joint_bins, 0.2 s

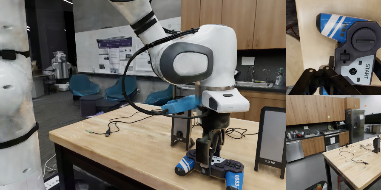R joints -29 2 -21 -143 3 146 42, 298 -360 22, 0 1 -100, 100 -8 0, 63. Camera -165 -469 305, 81 55 -20, 55 -83 -3

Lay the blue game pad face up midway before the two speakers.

128 128 128 128 128 128 128 69
